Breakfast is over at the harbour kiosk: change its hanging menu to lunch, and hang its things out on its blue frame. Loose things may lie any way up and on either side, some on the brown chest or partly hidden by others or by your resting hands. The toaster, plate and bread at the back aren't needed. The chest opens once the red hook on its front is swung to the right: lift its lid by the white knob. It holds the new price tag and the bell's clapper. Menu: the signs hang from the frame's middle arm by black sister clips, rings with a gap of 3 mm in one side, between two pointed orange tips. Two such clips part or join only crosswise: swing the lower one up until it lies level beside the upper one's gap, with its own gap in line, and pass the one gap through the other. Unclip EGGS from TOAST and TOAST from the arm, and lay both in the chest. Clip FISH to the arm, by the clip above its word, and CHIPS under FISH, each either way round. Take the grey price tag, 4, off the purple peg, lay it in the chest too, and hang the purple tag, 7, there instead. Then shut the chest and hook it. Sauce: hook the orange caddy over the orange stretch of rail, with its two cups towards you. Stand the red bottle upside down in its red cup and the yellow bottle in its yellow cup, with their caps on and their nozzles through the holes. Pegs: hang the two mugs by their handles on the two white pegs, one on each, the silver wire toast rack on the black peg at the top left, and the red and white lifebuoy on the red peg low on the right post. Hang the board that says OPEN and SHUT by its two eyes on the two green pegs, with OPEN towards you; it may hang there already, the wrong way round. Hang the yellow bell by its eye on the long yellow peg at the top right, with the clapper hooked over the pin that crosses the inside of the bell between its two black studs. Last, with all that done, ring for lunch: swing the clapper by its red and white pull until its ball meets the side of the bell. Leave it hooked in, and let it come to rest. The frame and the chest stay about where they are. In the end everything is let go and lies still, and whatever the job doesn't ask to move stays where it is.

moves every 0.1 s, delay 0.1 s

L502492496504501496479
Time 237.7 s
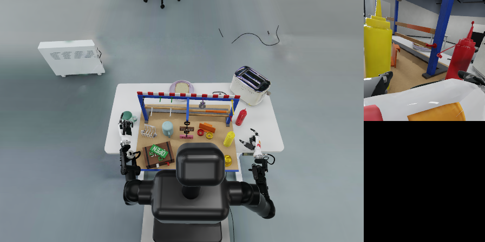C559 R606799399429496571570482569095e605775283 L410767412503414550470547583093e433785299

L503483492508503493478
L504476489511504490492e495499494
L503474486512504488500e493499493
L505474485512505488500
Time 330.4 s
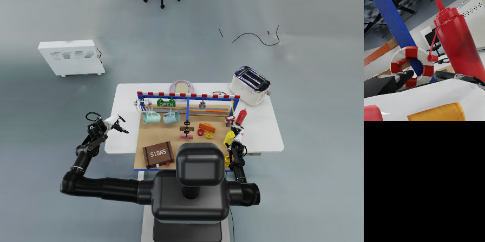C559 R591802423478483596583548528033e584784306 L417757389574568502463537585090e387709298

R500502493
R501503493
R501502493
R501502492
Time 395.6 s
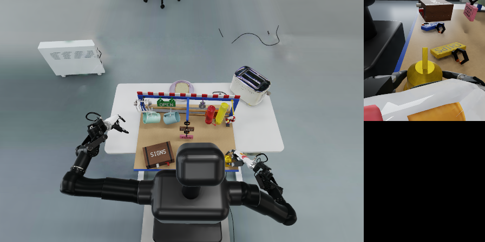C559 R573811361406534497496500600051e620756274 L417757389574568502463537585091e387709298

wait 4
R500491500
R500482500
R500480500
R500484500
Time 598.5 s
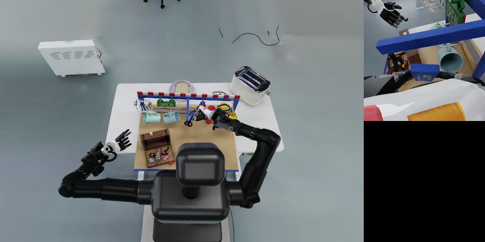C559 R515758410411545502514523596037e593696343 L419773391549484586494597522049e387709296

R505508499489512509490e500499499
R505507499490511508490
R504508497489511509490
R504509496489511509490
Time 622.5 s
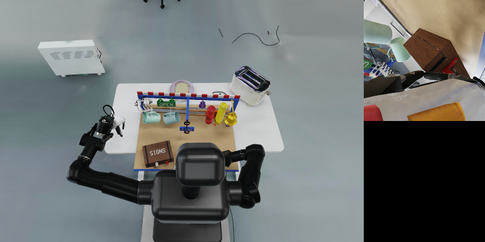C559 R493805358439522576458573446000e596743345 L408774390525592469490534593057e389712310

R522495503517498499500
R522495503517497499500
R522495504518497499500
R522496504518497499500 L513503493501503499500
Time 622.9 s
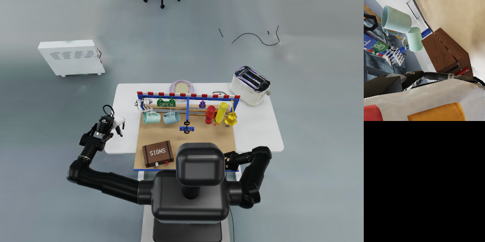C559 R501803360436503577460584463000e602742342 L408774390525592469490534593057e389712310

R521496503516496499500 L526506487502507497500
R514498502510498499500 L521506488501506498500
R512499503508498499500e509500492 L520506489502505499500
R513497503510497499500e510499491 L528508488503506498500
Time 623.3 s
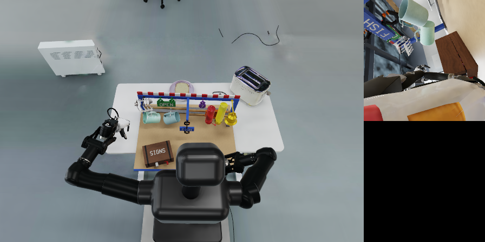C559 R508800361432487572461590480000e607739339 L417775386526592471498531595057e388712308

R515498505511498498500 L533510485502508497500
R510499503507499499500 L520507489501505498500
R511500503507498499500 L521507490501505499500
R513498503510497498500 L528508490502506498500
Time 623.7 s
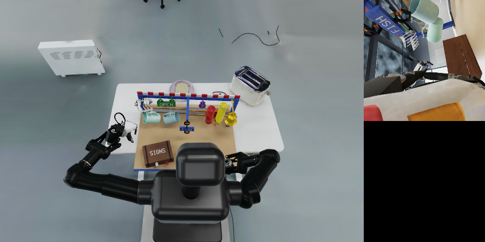C559 R512799362430478568462592491000e610739337 L427778382526592472506527596057e388712307

R515498504511497498500 L535510487502508497500
R510498503508498499500 L522508491501505499500
R511499504508498498500 L523508492501506499500
R513497503510497498500 L529509492502507498500
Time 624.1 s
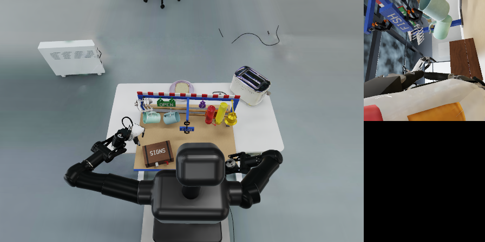C559 R517798363427470561464593502000e612737335 L439781379526593473515524596057e388713309

R516497505511497497500 L535511489502508497500
R511498504507498498500 L523508493501505498500
R511498505507497498500 L523508493501505499500
R512497504510496498500 L529509493502506498500
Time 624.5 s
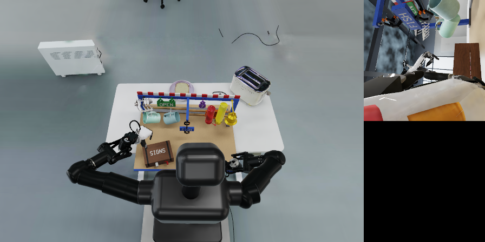C559 R521796364424465555466593511000e614735334 L449784377526593473523521595057e389715312

R515497505511496497500e508497492 L536511490501508497500
R511498503507498498500 L523507493501506498500
R511498503507498498500 L524507494501506498500
R513497503510496497500 L530509494502506497500
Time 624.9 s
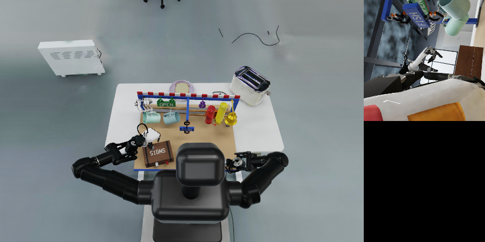C559 R525795365420460544467592523000e616734331 L461788374527593474533517593057e391720319

R516497506511496496500 L536511492502508496500
R511498505507497497500 L524508494501505498500
R511498504507497497500 L524507495501505498500
R513497503509496497500 L530508495502507497500
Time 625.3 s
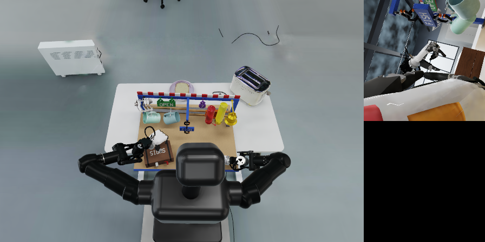C559 R530793366416458534469589532000e617732330 L473791373528592474541513590057e394726325

R515496505511496496500 L535510493502508496500e513525516
R510497504507497497500 L523507496501505498500e509520509
R511497505507497497500 L523507496500505497500
R513497504509495496500 L530508498502506496500
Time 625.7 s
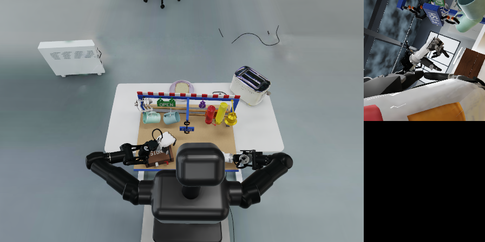C559 R534792367412458524470586541000e619730329 L484794371529592474549509586057e399733331

R516496506511496495500 L536510496502508496500
R511496505507497497500 L523507497501505498500
R511496505506497497500 L523507498501505497500
R513496504509495495500 L530509499502507496500
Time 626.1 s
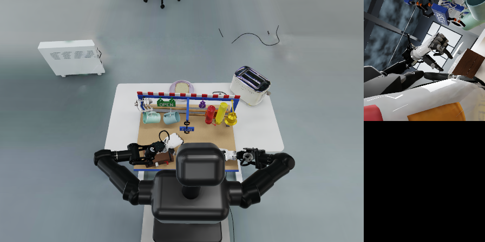C559 R539791368409460514471582549000e620727328 L496797371532591474557503582058e405739336

R515495506511495494500 L535511497502509496500
R510496505507498496500 L523507499501506497500e513518505
R510496504506498496500 L523507500501505497500e514518504
R513496503508495495500 L530509503502507496500
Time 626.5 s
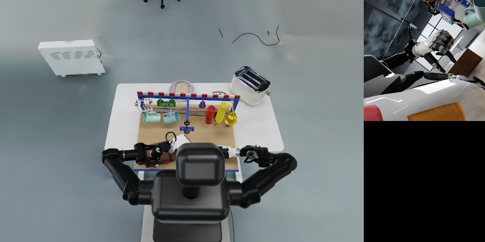C559 R544789369406465504474578557000e621725326 L507800371533591474565498576058e412745340

R516494506510495495500 L536509502502509495500
R511496506507497496500 L523507502501505497500
R510496505507497495500 L522507504501506498500
R513496504508495494500 L529509507502508497500
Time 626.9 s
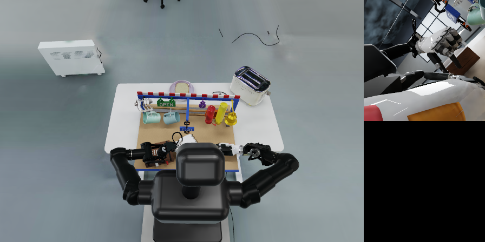C559 R548788371405470495474574563000e621723325 L517803372535589472571493570058e419749343

R516494506509496494500 L534510508502509496500
R511496505507498496500e504498493 L522507505501506498500
R512495505507497495500 L521507508501506498500
R516496503508495492500 L527510512501508497500
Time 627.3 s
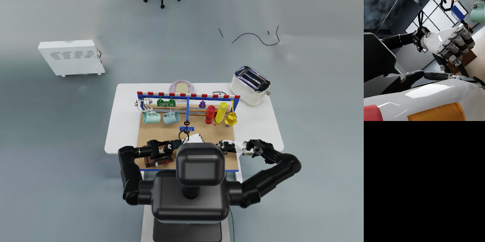C559 R553786372403479485475567569000e623721323 L530806375536588470579488560058e430752347

R516495505509495492500 L526510513501507498500
R518493507510494490500 L522509514501507499500
R522492508512494488500 L522509514501507499500
R524491509513494487500 L513506509501504500500
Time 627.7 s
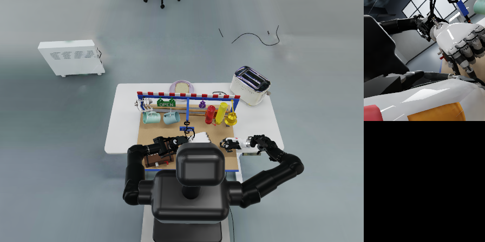C559 R561784373403497474478560577000e624717321 L540810381535588467585485551058e440754349

R524491508512494487500 L504502503
R524490508512494486500
R524490508512494486500
R523490507511494485500
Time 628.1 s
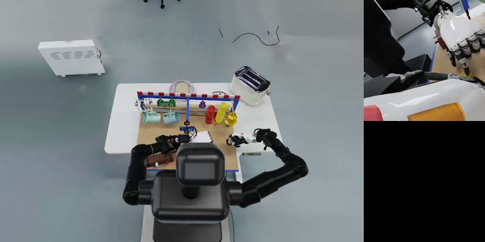C559 R569782376407518467481552583000e625713317 L540811382535588467585485550058e444754349

R522490506511495485500
R522490507510495485500
R523490507510496484500
R523490507510497483500
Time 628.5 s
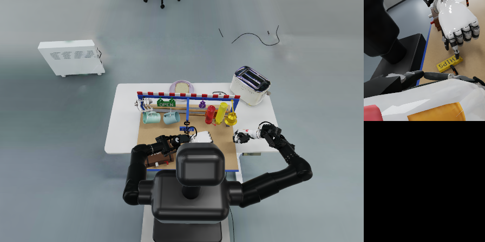C559 R580778378419546465485542590000e626709312 L541811382535588467585485550058e444754349

R522490507509497483500
R522490507508497483500
R522490506508498483500
R521490506508499483500
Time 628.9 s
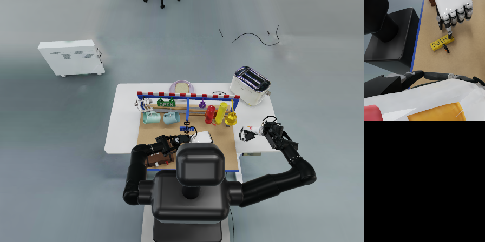C559 R588776380433567468490535593000e626706309 L541811382535588467585485550058e444754349

R519491506507499485500
R513493504505499490500
R510495503504500492500
R510495504504500492500
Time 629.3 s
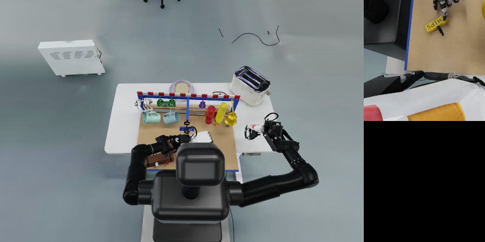C559 R596773382448581474496528596000e627705306 L541811382535588467585485550058e444754349

R509495504503500492500
R508496503503500494500
R505497502502500496500
R505497502502501496500
